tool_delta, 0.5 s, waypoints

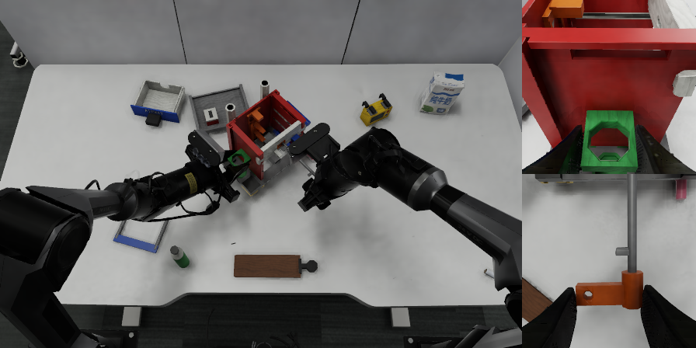R 108 695 301, -18 96 20, 75 0 66, 44. L -50 746 382, 66 49 57, 65 0 -76, 32. Camera 840, 0 90 43, 100 0 0

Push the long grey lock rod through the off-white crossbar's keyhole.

R504500500500499502456 L499500499500499500468
